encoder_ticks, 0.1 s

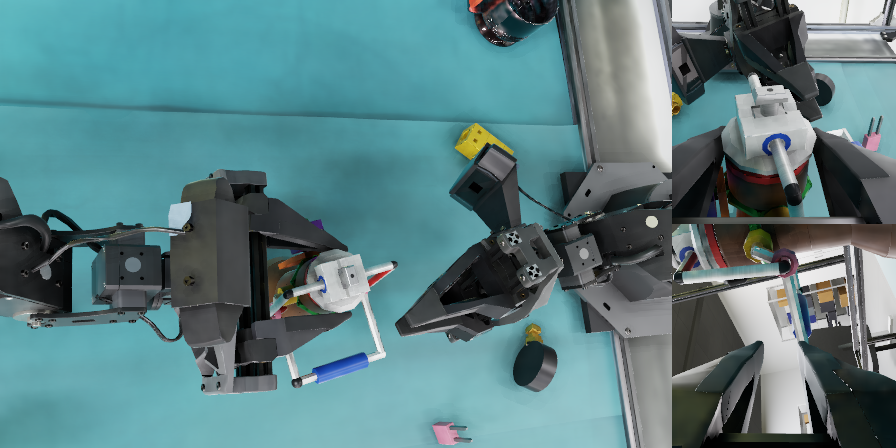R joints 2 5 68 -13 -73 108, -75 -95 148, -28 96 0, -24 -7 -97, 17. L joints -7 6 44 -8 -47 5, -46 -18 176, -4 -99 -10, -100 4 1, 44. Camera -114 199 696, 19 -38 -90, -9 -92 37
2074,2101,2818,1903,1222,3276,17,1966,2115,2552,1956,1517,2100,44

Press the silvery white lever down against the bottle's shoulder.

2083,2105,2817,1917,1220,3251,18,1966,2115,2552,1954,1517,2100,0
